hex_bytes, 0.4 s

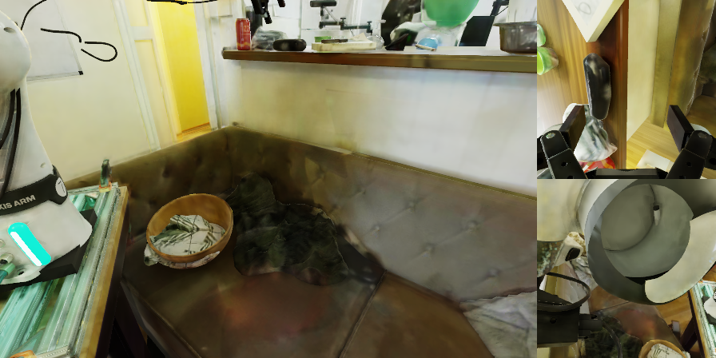R 27 -55 1026, 34 84 43, -52 55 -65, 81. Camera 687, -1 49 87, 100 3 0

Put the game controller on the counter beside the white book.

7FE7F5805800800800047
